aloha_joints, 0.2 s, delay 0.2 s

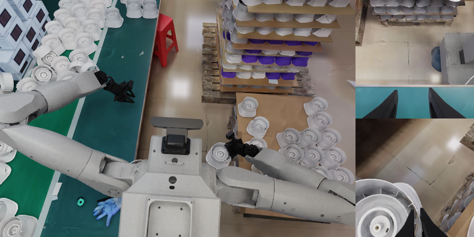R joints -51 -106 92 143 -65 -18 -3, 303 -286 318, 49 44 -75, 66 -75 -1, 7. L joints -17 129 1 -115 74 -4 52, 465 259 518, -1 -65 -76, -100 1 0, 36. Camera -187 -15 1496, 49 2 -87, 5 -100 1
[-0.300, 2.245, 0.017, -2.015, 1.299, -0.068, 0.900, 0.40, -0.883, -1.845, 1.604, 2.497, -1.127, -0.309, -0.053, 0.08]

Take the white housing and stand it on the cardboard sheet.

[-0.300, 2.245, 0.017, -2.015, 1.299, -0.068, 0.900, 0.40, -0.738, -2.030, 1.666, 2.493, -1.071, -0.101, -0.067, 0.00]
